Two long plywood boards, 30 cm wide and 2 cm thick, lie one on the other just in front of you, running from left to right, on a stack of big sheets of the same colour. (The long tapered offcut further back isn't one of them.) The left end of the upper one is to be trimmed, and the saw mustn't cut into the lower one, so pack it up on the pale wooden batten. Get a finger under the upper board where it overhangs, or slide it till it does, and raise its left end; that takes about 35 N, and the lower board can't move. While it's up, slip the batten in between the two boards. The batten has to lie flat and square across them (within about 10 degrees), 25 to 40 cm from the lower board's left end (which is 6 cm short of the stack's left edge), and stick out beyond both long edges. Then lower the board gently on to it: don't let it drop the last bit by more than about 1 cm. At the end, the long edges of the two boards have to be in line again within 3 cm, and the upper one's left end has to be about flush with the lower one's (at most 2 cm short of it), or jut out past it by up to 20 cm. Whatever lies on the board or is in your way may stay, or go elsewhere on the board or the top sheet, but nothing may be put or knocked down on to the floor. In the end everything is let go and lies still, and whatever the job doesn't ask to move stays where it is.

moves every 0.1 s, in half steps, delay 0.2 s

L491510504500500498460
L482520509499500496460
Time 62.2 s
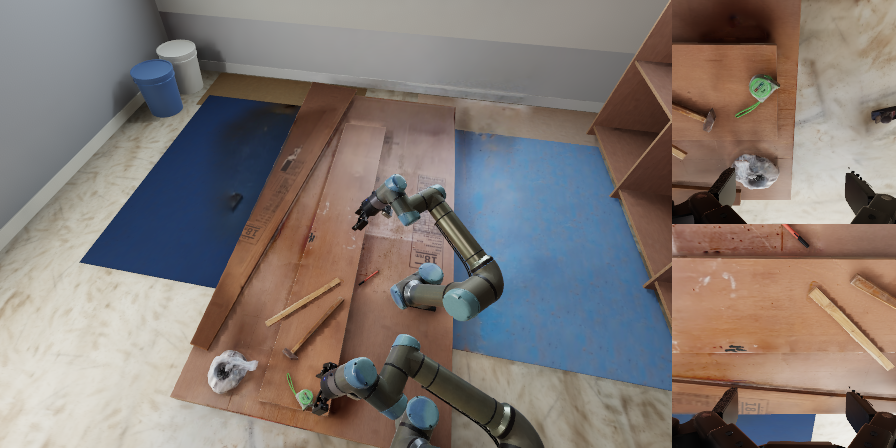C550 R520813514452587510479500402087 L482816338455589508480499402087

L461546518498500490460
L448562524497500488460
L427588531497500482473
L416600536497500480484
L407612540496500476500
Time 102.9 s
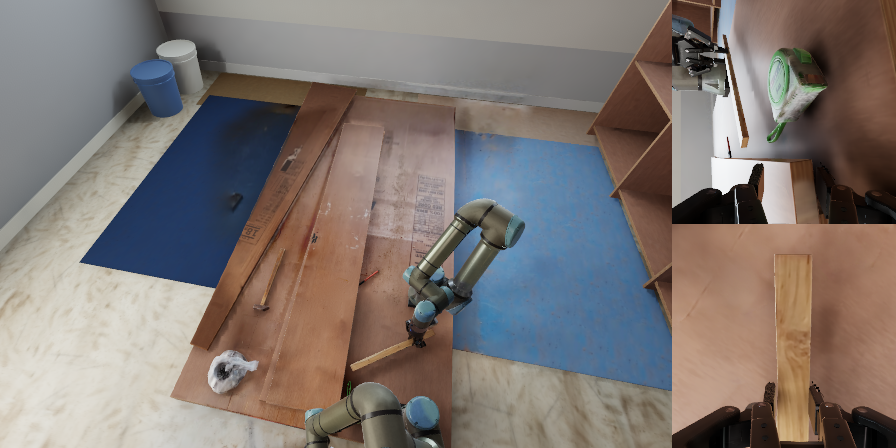C550 R588912419500600500540500408029 L499912347541539583482592465045

hold
hold
hold
hold
hold
L500498500
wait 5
L500498500
hold
hold
L500498500
hold
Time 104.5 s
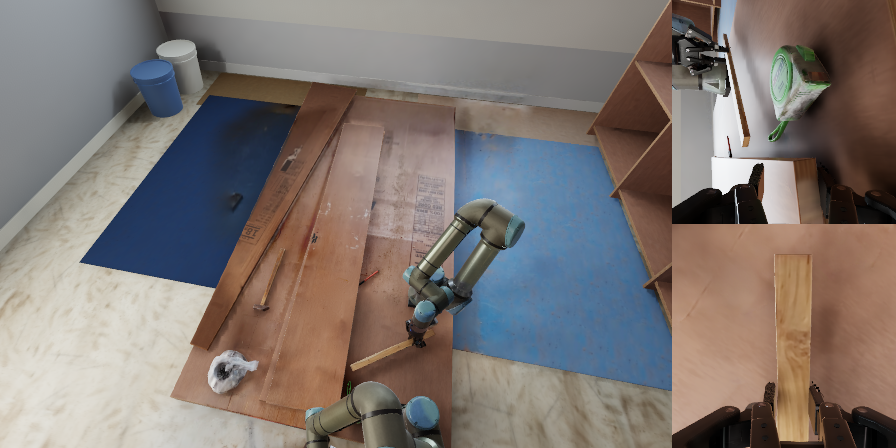C550 R588912419500600500540500408029 L499911348541539583482592465046

hold
L498498500
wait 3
L498498500
L498498500
L496496501
L496496501
L496496501
L498496500
L498496500
L498496500
L498496500
L498496500
L498496500
L498496500
L498494500
L498494500
L496494501
L497494503
L497494503
L499492502
L499492502
L499492502
L498492500
L498492500
L498492500
L496492501
L496494501
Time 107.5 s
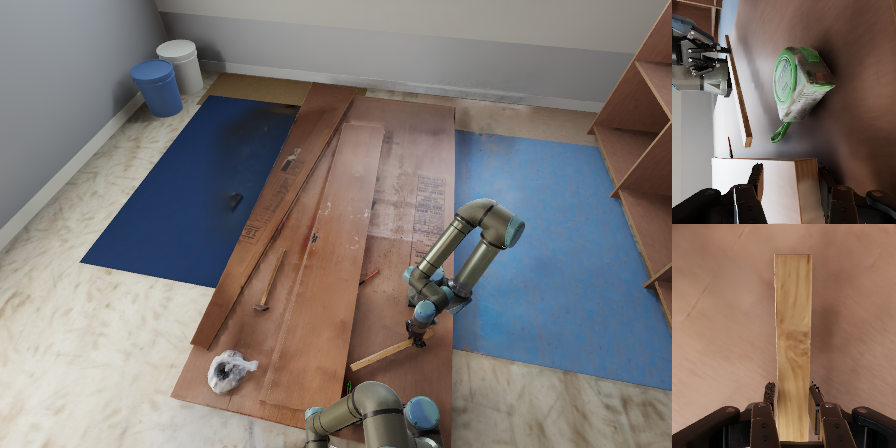C550 R588912419500600500540500408029 L499911348541539582482592465046

L496494501
L496494501
L496494501
L496494501
L496496501
L496496501
L496496501
L496496501
L496496501
L496496501
L496496501
L496496501
L496496501
L496494501
L496494501
L496494501
L496492501
L496492501
L496492501
L496492501
L496490501
L496490501
L496490501
L496490501
L496490501
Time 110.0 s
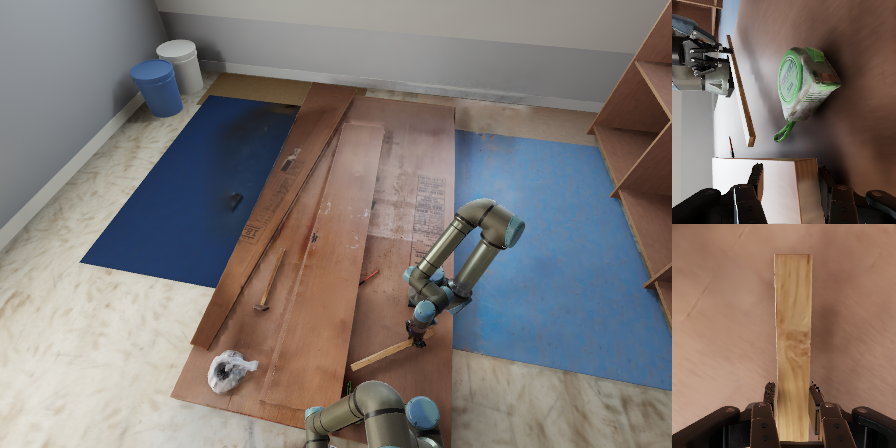C550 R588912419500600500540500408029 L499909348541539582482592465046

L497490503
L497490503
L497490503
L497490503
L497490503
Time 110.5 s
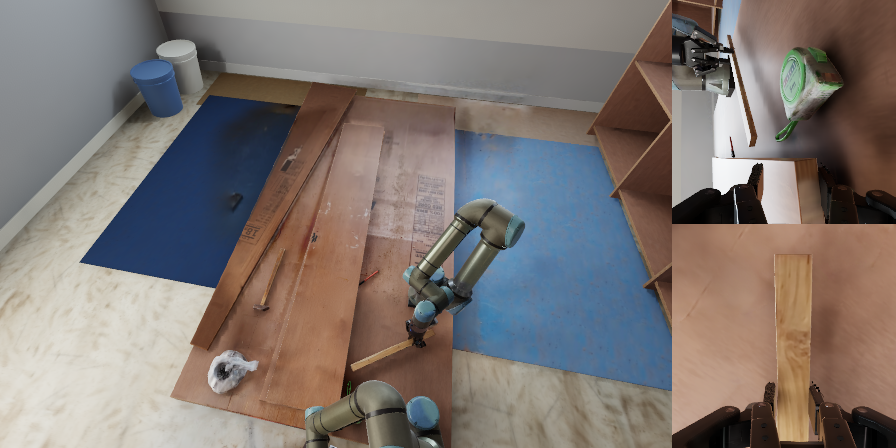C550 R588912419500600500540500408029 L499908348541539582482592465046

L497488503
L497488503
L497486503
L497486503
L497486503
L497486503
L497486503
L497486503
L498486500
L499486502
L499484502
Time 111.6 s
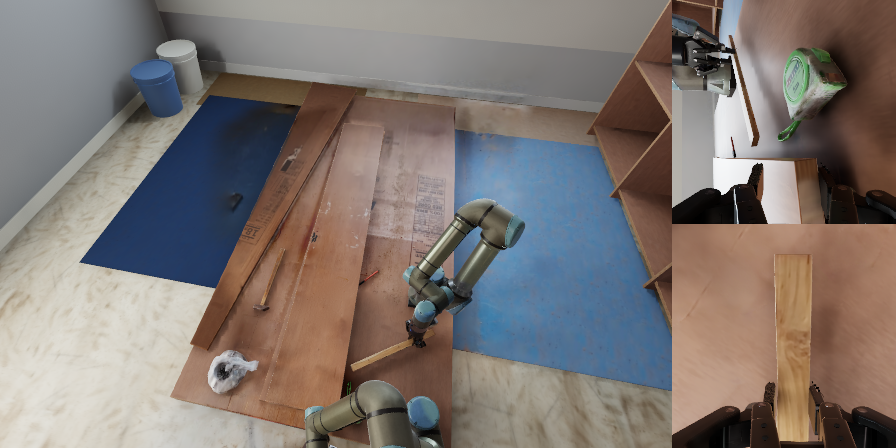C550 R588912419500600500540500408029 L499908348541539582482592465046

L500500500
L500500500
L500484502
L506468500500502498506
L508464500
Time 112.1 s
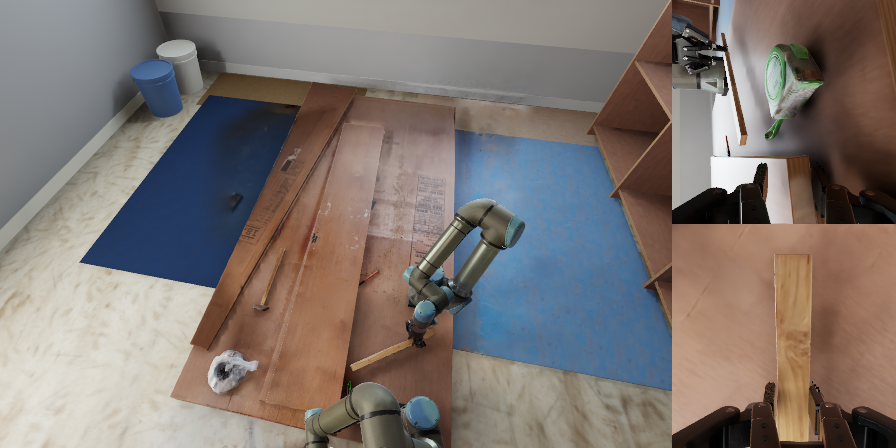C550 R588912419500600500540500408029 L498912347540539583482592465041

L506482500
L504492499
L502498501
L502500501
L498512500
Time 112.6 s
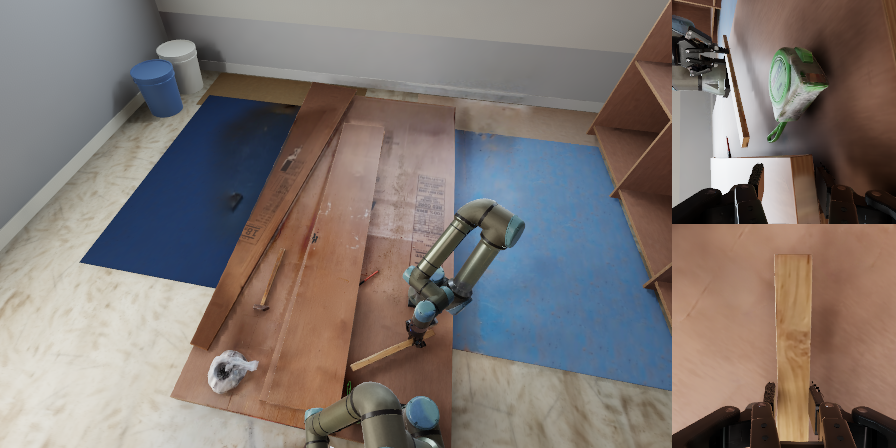C550 R588912419500600500540500408029 L499911347541539582482592465046

L502516500
L502516500
L502512500
L503508497
L503512497
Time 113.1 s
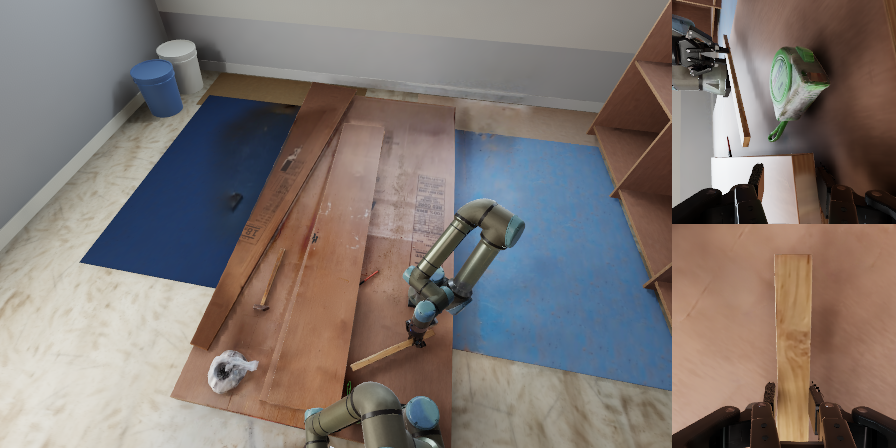C550 R588912419500600500540500408029 L499911347541539582482592465046

L503510497
L502504500
L502504500
L502504501
L502504501
L503504503
L505504503
L505502503
L505502503
